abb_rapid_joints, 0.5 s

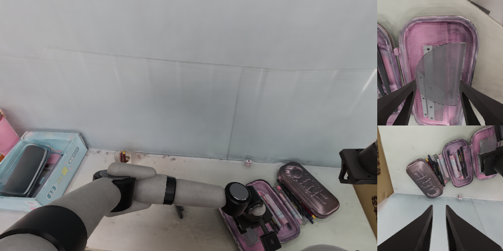R joints -68 107 -54 -120 -68 -71 -13, 289 -377 320, 20 1 -98, -1 100 1, 17. L joints -51 -3 -88 -90 -35 23 -77, 287 -186 52, -2 0 -100, -37 93 0, 59. Camera -4 -13 792, 71 2 -70, 1 -100 -2
T_ROB_R: MoveAbsJ [-67.8,106.7,-53.9,-120.2,-68.0,-71.1,-12.8], vmax, fine, tool0;
T_ROB_R: g_MoveTo 17.3;
T_ROB_L: MoveAbsJ [-50.7,-3.4,-88.4,-90.5,-35.2,22.8,-76.8], vmax, fine, tool0;
T_ROB_L: g_MoveTo 58.8;

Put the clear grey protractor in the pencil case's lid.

T_ROB_R: g_MoveTo 17.4;
T_ROB_L: MoveAbsJ [-49.6,-4.6,-89.1,-88.6,-36.3,23.4,-75.7], vmax, fine, tool0;
T_ROB_L: g_MoveTo 73.8;
